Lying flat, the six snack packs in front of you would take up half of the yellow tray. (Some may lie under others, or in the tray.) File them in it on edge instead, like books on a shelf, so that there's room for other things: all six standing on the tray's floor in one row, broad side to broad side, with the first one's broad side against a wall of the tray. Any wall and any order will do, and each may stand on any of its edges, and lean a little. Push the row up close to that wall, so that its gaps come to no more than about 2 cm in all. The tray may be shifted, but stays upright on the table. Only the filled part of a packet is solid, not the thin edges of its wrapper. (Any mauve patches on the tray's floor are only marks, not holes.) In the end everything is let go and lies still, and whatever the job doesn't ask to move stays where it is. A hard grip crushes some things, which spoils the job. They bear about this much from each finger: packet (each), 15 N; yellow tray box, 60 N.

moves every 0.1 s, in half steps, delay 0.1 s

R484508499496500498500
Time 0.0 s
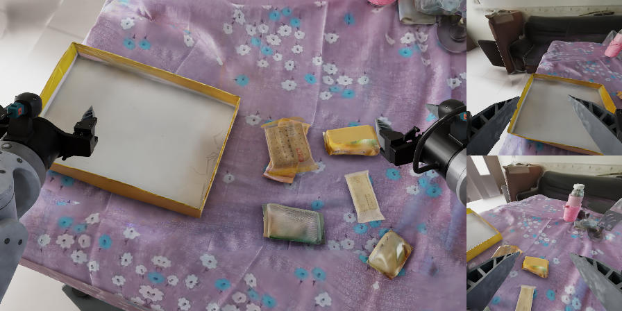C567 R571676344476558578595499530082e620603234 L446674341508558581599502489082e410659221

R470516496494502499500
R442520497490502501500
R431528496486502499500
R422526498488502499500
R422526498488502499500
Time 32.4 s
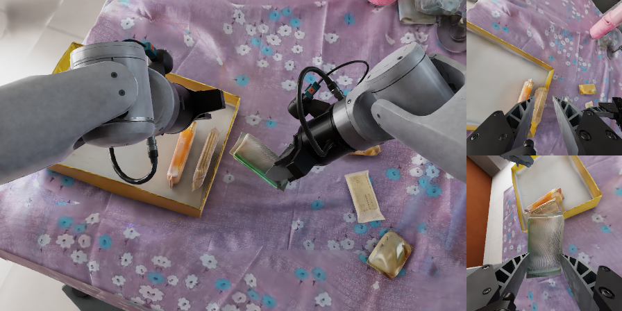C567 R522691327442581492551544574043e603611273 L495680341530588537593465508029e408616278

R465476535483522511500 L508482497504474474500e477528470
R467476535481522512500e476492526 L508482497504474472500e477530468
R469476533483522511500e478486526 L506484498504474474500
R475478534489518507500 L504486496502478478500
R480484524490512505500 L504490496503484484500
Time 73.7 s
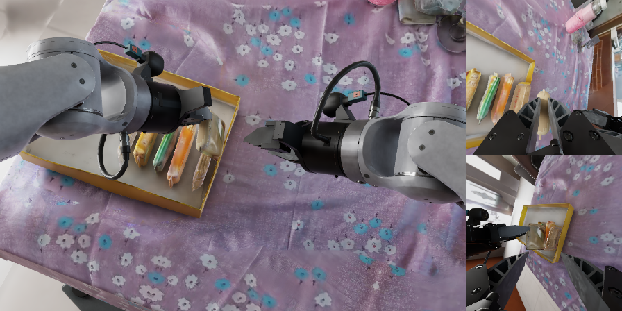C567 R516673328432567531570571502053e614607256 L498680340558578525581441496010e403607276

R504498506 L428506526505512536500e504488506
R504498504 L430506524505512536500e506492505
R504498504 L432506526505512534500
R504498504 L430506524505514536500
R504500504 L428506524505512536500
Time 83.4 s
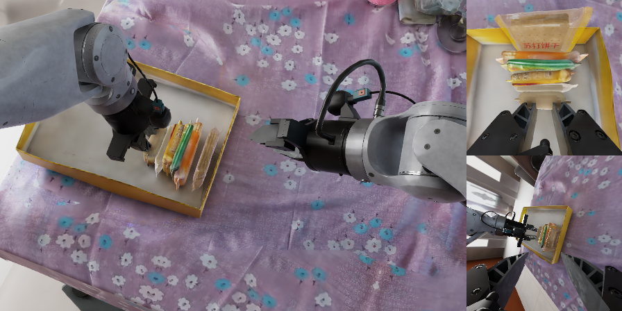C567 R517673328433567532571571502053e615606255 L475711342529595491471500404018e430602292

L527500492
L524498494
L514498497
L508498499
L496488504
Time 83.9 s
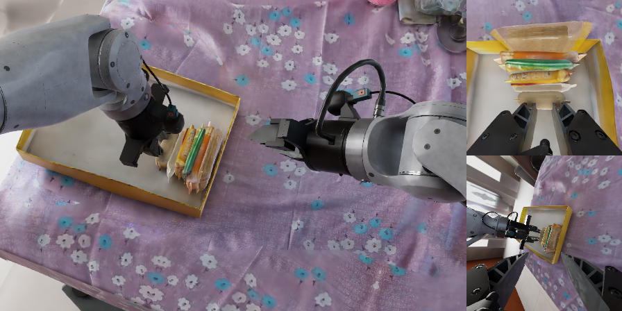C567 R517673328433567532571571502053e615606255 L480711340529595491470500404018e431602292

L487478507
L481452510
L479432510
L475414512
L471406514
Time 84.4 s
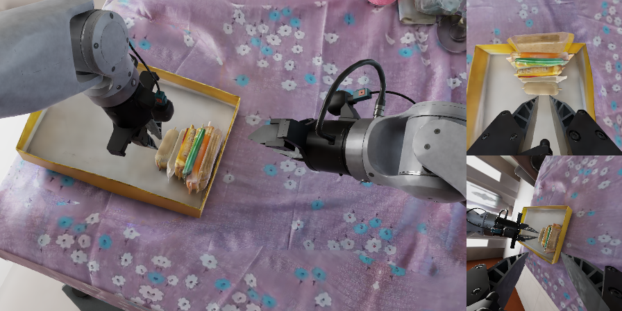C567 R517673328433567532571571502053e615606255 L476701341529595490470499405018e427596291

L459406519502500498540
L448412522502500498540e460468477
L455436520502498500528e468482481
L471454518502498498509
L487478507
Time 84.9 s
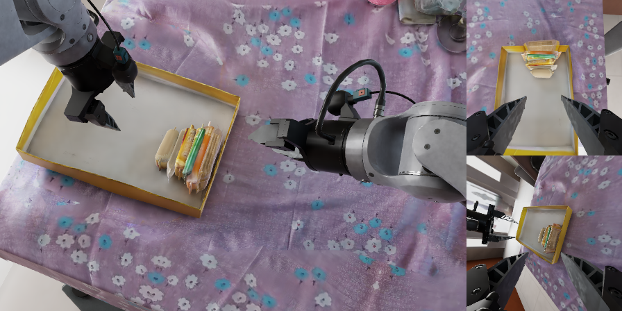C567 R517673328433567532571571502053e615606255 L466683344529595490470499404058e420587287

L497490506
L502496502
L502496502
L502496502
L502496502
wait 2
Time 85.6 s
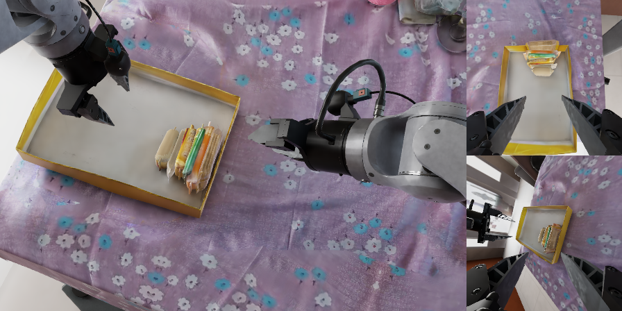C567 R517673328433567532571571502053e615606255 L464680345530595490470500404060e419587286

hold
hold
hold
hold
hold
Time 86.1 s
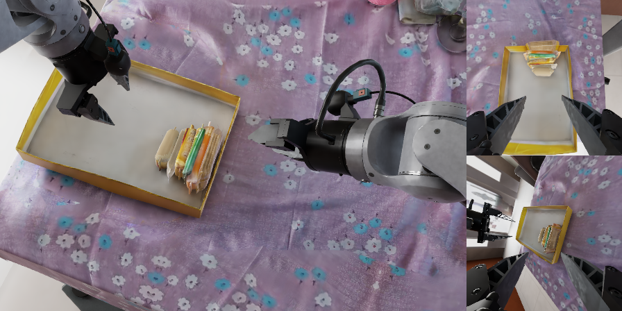C567 R517673328433567532571571502053e615606255 L464680345530595490470500405060e419587286

hold
hold
hold
hold
hold
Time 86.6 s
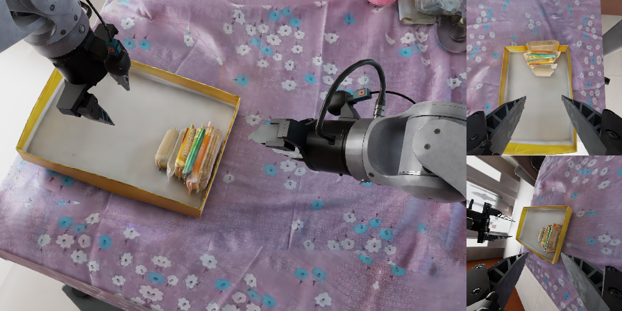C567 R517673328433567532571571502053e615606255 L464680345530595490470500405060e419587286

hold
hold
hold
hold
hold
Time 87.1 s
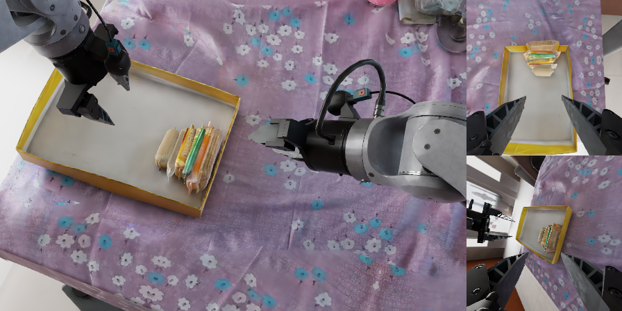C567 R517673328433567532571571502053e615606255 L464680345530595490470500405060e419587286

done
